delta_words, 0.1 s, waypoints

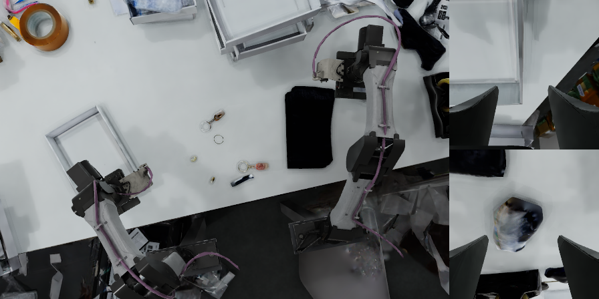R 410 1168 265, -1 100 1, 7 -1 100, 87. L -336 1140 -95, 1 100 -2, 51 -3 -86, 63. Camera 1223, 0 100 5, 100 0 0

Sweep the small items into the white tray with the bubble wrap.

R right 4 down 5 tipnear 1 L left 1 down 3 away 1 tipaway 0 close 1
